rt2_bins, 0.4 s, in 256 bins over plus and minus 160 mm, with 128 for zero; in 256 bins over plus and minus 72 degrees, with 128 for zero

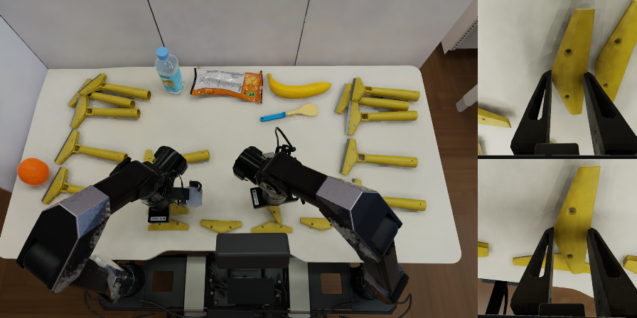R 195 -64 31, 0 0 -100, 19 -98 0, 29. L 182 211 27, 0 0 -100, -100 -3 0, 29. Camera -3 2 857, 36 2 -93, 1 -100 -2

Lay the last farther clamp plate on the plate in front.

0 122 129 128 128 128 48 208 128 128 128 128 128 128 209
